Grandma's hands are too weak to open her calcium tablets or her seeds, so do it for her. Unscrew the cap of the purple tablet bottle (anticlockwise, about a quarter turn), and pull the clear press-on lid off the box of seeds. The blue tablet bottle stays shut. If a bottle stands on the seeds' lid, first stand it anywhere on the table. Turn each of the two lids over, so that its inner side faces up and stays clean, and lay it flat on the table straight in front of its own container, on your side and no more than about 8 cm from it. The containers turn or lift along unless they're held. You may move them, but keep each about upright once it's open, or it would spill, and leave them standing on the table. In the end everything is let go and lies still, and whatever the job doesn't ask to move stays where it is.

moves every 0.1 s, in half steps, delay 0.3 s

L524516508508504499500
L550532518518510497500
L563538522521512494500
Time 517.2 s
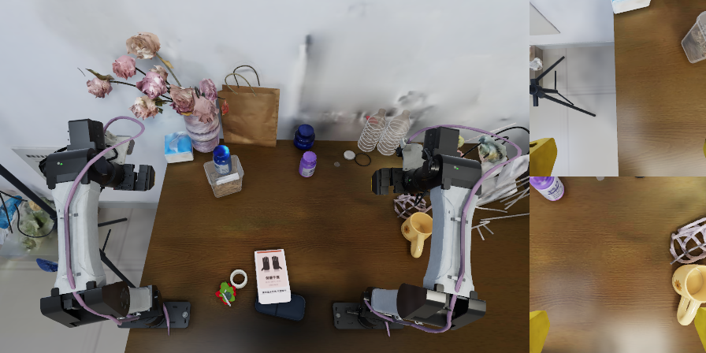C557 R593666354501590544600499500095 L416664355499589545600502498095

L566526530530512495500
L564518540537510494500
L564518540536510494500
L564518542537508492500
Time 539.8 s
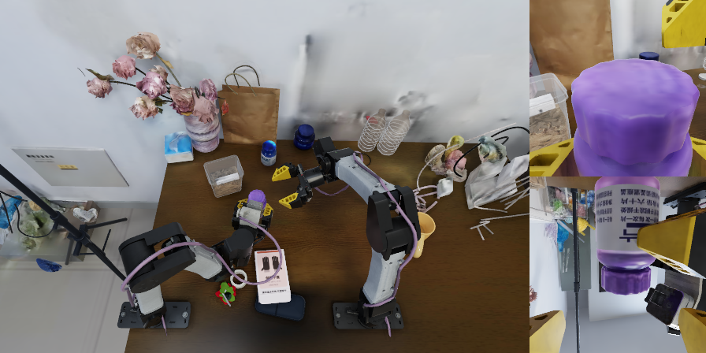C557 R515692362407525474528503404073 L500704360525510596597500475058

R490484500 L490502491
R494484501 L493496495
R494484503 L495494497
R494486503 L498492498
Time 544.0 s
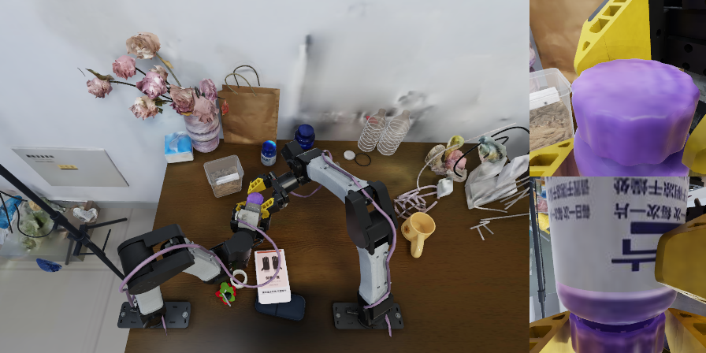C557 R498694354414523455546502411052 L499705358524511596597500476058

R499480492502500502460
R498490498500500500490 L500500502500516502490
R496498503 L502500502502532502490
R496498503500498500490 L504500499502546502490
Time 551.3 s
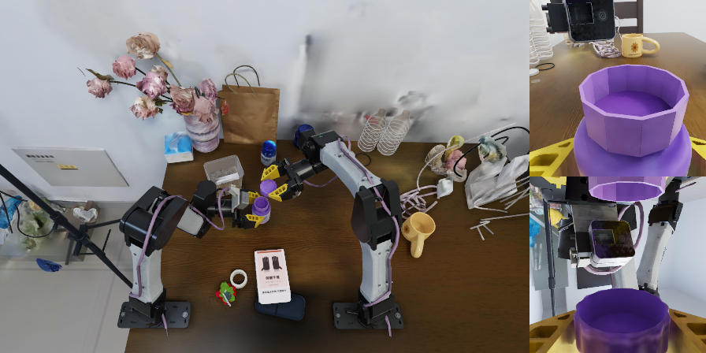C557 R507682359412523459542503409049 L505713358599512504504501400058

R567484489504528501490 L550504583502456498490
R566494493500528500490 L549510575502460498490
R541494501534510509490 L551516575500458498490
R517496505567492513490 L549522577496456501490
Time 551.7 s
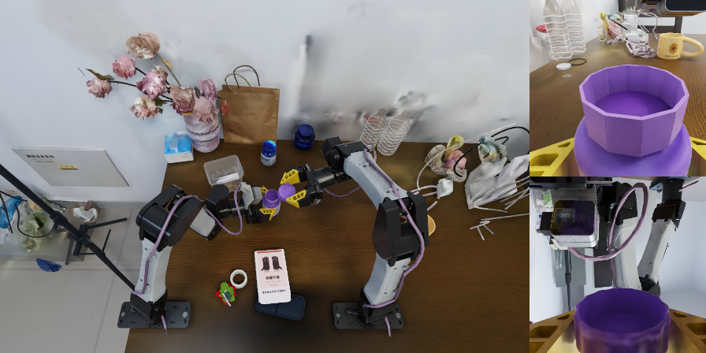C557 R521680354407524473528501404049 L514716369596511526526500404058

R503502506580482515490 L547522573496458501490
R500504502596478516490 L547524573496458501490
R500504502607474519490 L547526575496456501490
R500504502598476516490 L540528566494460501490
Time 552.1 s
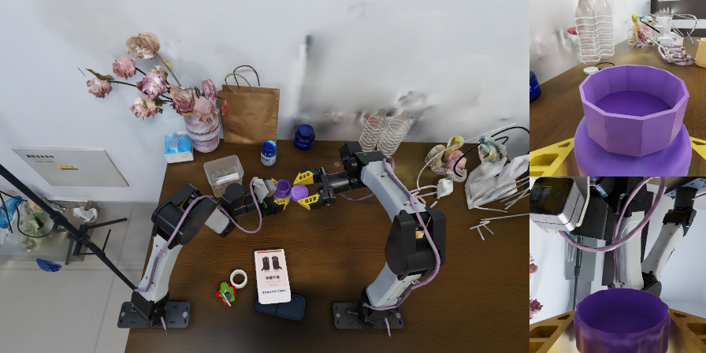C557 R528679354405524482522518404049 L524717379590509543543501410058

R500502502611474518490 L535532561494464503490
R500502502625470520490 L530536556494466503490
R498502502642466523490 L522542547496472503490
R498502502650464525490 L514546532496478503490
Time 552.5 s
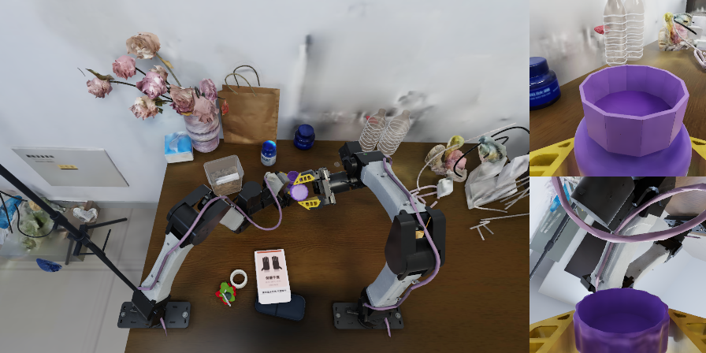C557 R528680354405525483529561427049 L532719388582509557557501418058

R498502502654462525490 L505548515496486503490
R500502502657462526490 L504544510498490500490
R500502502659462526490 L505528505500494498490
R498502502659462526490 L507510503
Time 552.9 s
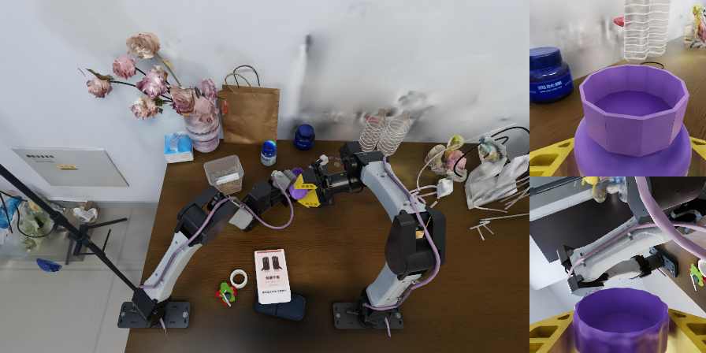C557 R528680354405526484529594484049 L535724395574511566566500425058

R498502502659462526490 L504510499500496498538
R498500502659462526490 L504510499500496500538
R500500502659462526490 L504510499500496500531
R500500502659462526490 L506514499
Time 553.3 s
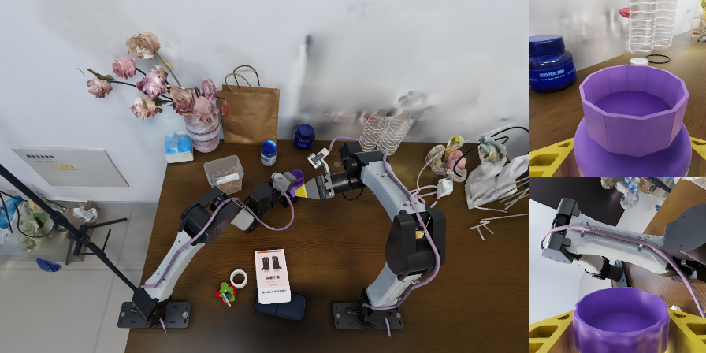C557 R528680355404526486514581557049 L535727396573511568568500427061

R499522504614474513490 L484512476497498505500
R499542504569486501490 L462508456493498507500
R501540504534496496490 L464508457493498507500
R501540508519502493490 L460480456497498505500
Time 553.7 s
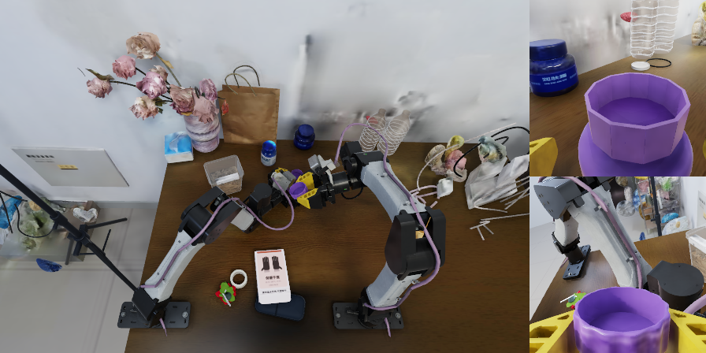C557 R528679355404525487495528596049 L535726396573510568568500427094

R500540510514506489490 L458458456500500502500
R499534508509506490490 L461466460
R500536512505508491490 L456466457499500504500
R498538514502508489490 L453472451497502507500
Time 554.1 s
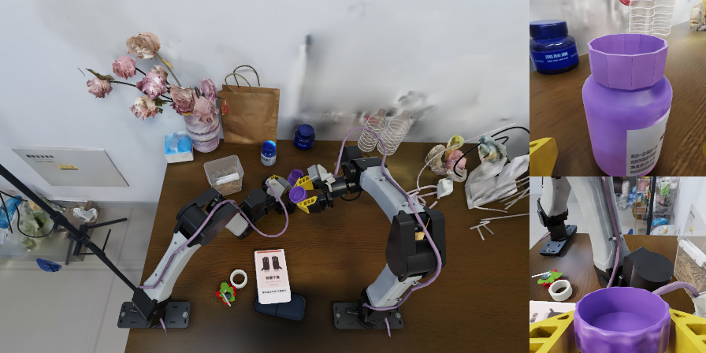C557 R528686356405529490490501599049 L529729389572516568568500427094

R500538510500508490490 L451482447493504509500
R498536512500510490490 L449476448493506509500
R498536514503512491490 L444480446492506513500
R498536514503514491490 L439490441489506516500
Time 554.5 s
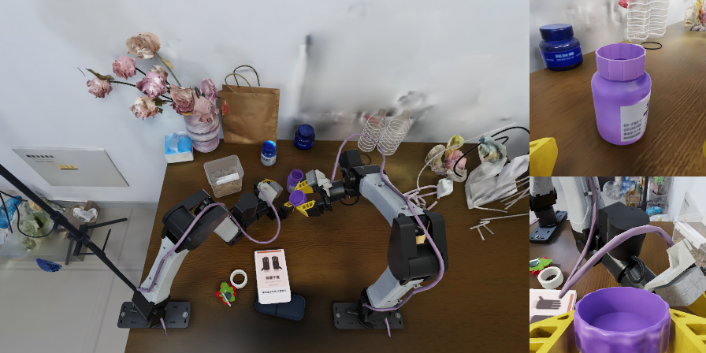C557 R529693357406534494494500600049 L522724381572519567568499427094

R499536520503514491490 L439492439489508518500
R500534524505516491490 L437494438487510518500
R500534524505516491490 L432500434485510521500
R502536524505520491490 L427504437485512521500
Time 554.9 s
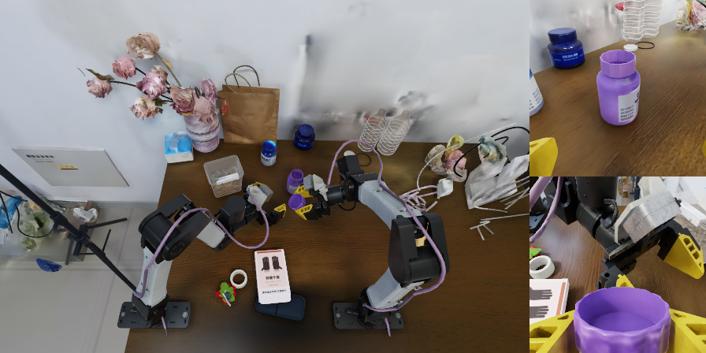C557 R529700358408539499500501600049 L513717373573522565567499426094

R503534528505522493490 L425510440485514521500
R503530530505522493490 L426520444483514521500
R502528536507526495490 L422526448483516521500
R504526538508528497490 L420530448483518521500
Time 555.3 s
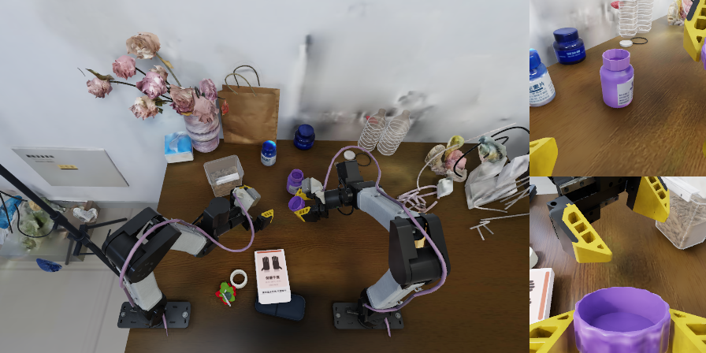C557 R530707359411544507508501600049 L502711365574526562564501423094

R504526536508530499490 L419532451483518521500
R507518541510532500490 L419536453483520519500
R507510543512534502490 L419538453483522519500
R508504545513536504490 L419542455483524517500
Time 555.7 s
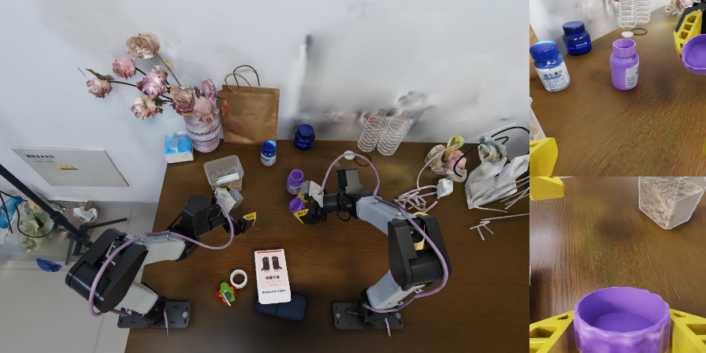C557 R531712362413548516518501598049 L491707361574531560562502422094

R510498547513538508490 L421542454482526515500
R512492549514540512490 L424540458482528511500
R512486547514536512490 L441530461485528509500
R510488549516534513490 L448520480490530502500
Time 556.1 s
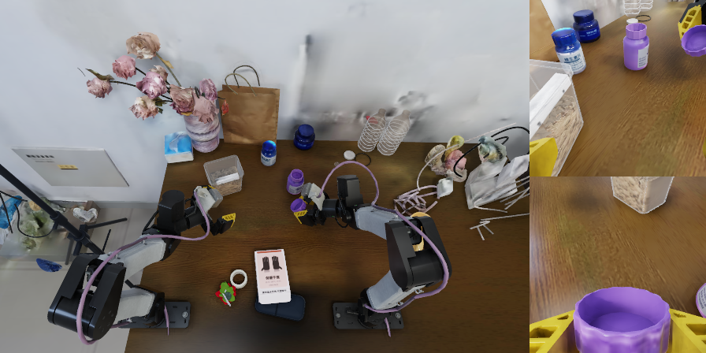C557 R534719365418549531536500593049 L474707360574537557559505420094

R506494550517534515490 L451520496493530497500
R505500540513528514490 L459524499491526495500
R498516537510522511490 L467524510494526491500
R494520537512518510490 L475522520498526488500
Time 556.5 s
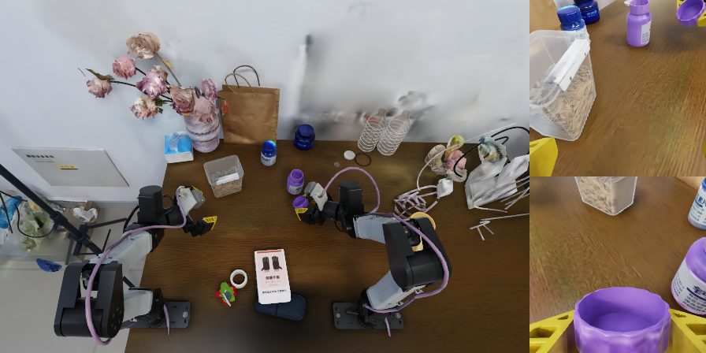C557 R536720368423545545550499587049 L462709359575542551555505416094

R491524534512514508490 L473520531500522486500
R489532528509510507490 L474522539499520484500
R486528527511506504490 L479520542501520480500
R484528527511504504490 L481520546501520480500
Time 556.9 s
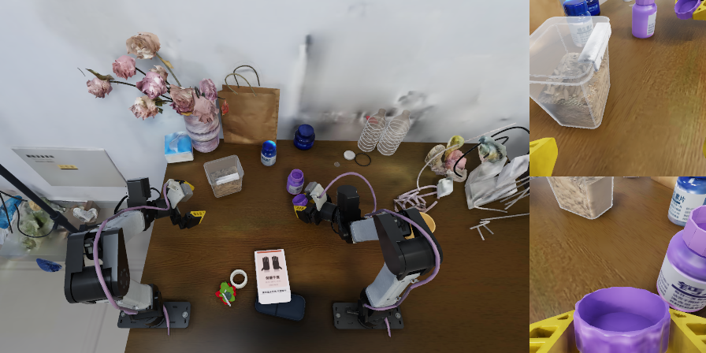C557 R536724372427541555560500580049 L452713367579541545548504412094

R486522525511504504490 L486520539499518480500
R486514527513504504490 L495516529499516480500
R487504529515502506490 L501514520497514480500
R487500529513502504490 L502514514493510483500
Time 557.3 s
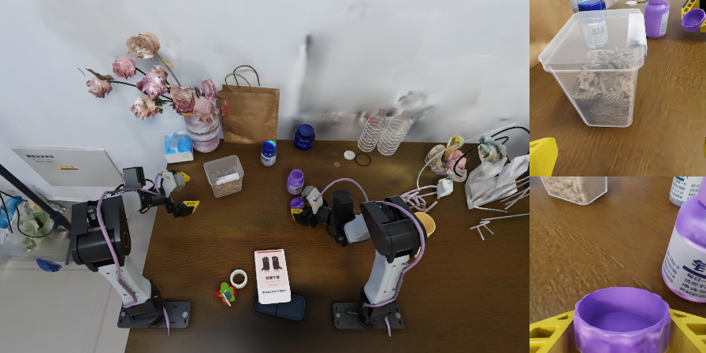C557 R535733373428542556562501579049 L446716378584536541542505409094

R490494524513502504490 L511512506491508485500
R493490519511502504490 L516512501489506486500
R494492515509502503490 L522512496490506488500
R496494515507502503490 L522514498490506488500
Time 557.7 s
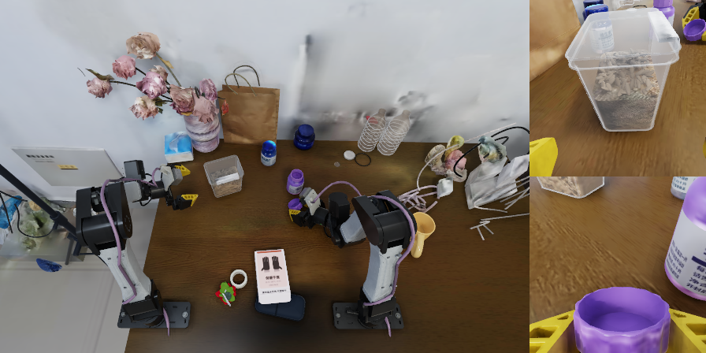C557 R533736375428540557562500578049 L445718385587531538538507408094

R496496513507502503490 L526514498488506488500
R496496513507502503490 L528514497488506488500
R496496513507502503490 L526514498488506488500
R496498513 L521514492488506490500
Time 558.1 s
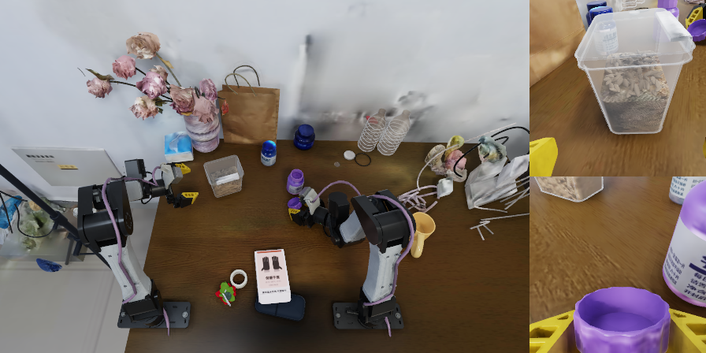C557 R533735376428539558562499578049 L445719387587530539538508408094

R496498511 L516514489486506490500
R496498511 L514514486486506490500
R496498511 L514512486486506490500
R496498511 L514514486486506490500
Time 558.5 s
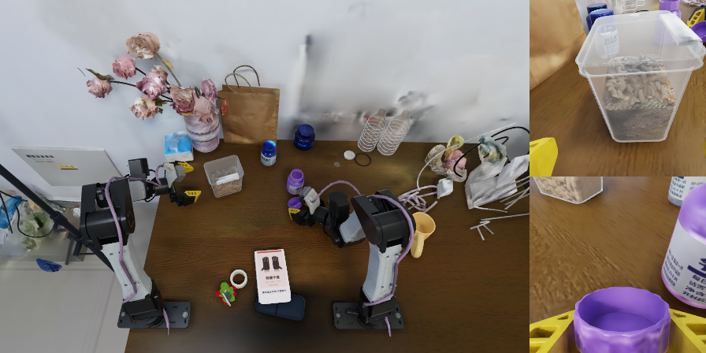C557 R533735376428538558563499578049 L447719389588528539538508408094

R496498511 L514512486487506492500
R496498511 L514512486488506492500
R496498511 L514512486488506492500
R496498511 L514512486487506492500
R496498511 L514512486487506492500
R496498511 L513512484487506492500
R495498509 L513514484486506490500
R497494509 L513514484486506490500
R499494506 L513514484486506490500
R499496504 L513514484487506492500
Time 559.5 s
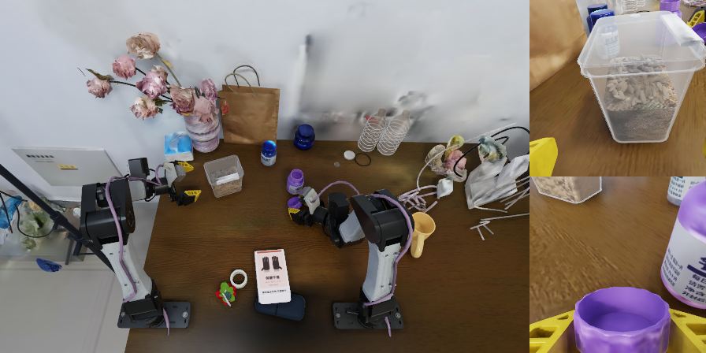C557 R533735376428538558563499578049 L447719389588528539538508408094

L513514484487506492500
L513514484487506492500
L513514484487506492500
R500500502500500500519 L525516490484504490500
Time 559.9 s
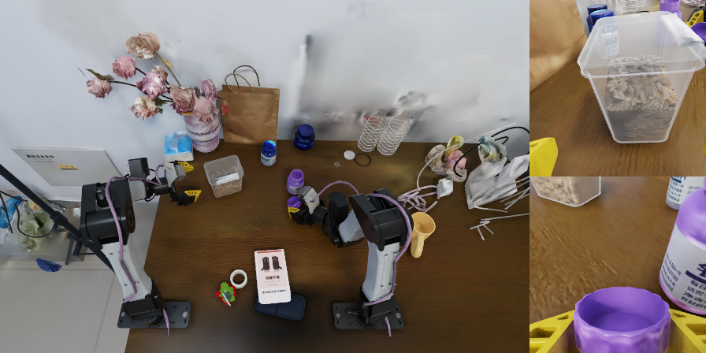C557 R533735377428537559563498578049 L447719389588528539538508408094

R500502502500500500519 L536516496486502490500
R500502500500498500517 L546516496484504490500
L549524492482504491500
R511478490 L546528494483502493500
R521452482 L544532499485498494500
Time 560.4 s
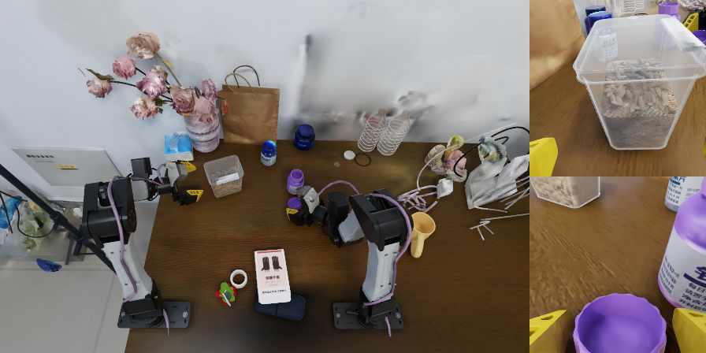C557 R533735377428536559563498578066 L450719390589527537537506407094

R518432473497500505500 L543532503488498498500
R513422467493502509500 L542530507488496500500
R496442462485506519500 L540528509490496502500
R485462458476510524500 L538528510490498502500
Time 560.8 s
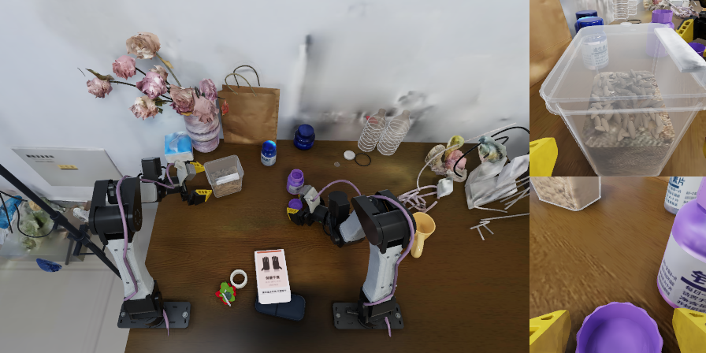C557 R533731377428536560563498577066 L457720390591525534535502406094

R471476460469514532500 L520522509494496503460
R460468468470518538500 L503512508499494504460
R458458479475524543500 L497508505498494502460
R461452486477528546500 L497510505498494502460
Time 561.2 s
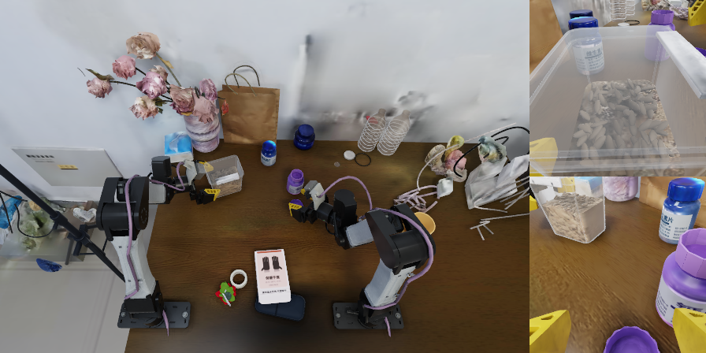C557 R532720373427531561566506575066 L464722392591525533534501406087

R464450492480530548500 L499510504498494502460
R467450497480532548500 L498510502
R467458499480532548500 L498510500
R469468499478532548500 L498510500
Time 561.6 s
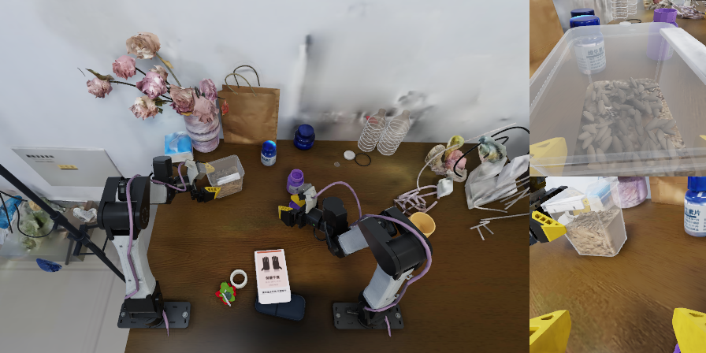C557 R523717368426526562568529568066 L464722392591525534535501406081

R470476501475532547500 L498510500
R470474505475532547500 L498510500
R469468509478532548500 L498510500
R468466514480534550500 L498510500
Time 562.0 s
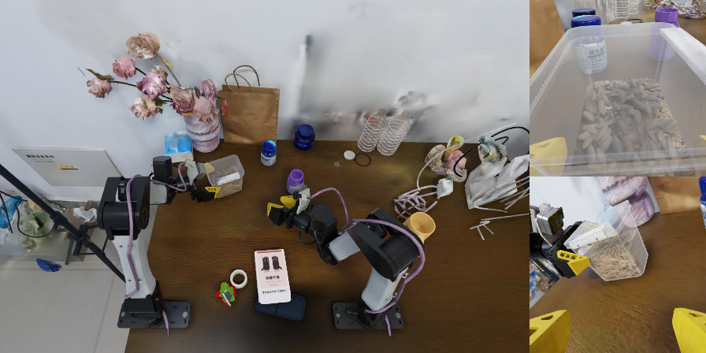C557 R514712365429517568566550556066 L464722392591525534535501406081

R468472514480534548500 L498510500
R469476511480534548500 L500508500
R472478513478534548500 L500508500
R472480513478534548500 L500508500
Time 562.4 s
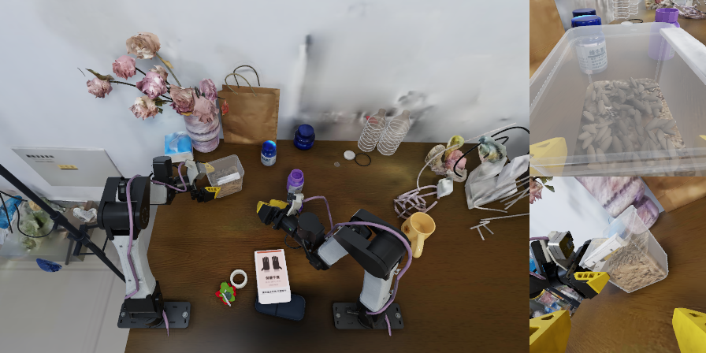C557 R506710364434512574558570541066 L464722392590525535535501406081

R472486513477532546500 L500508500
R472492513477532546500 L500508500
R472498513475532545500 L500508500
R472502515475532545500 L500508500
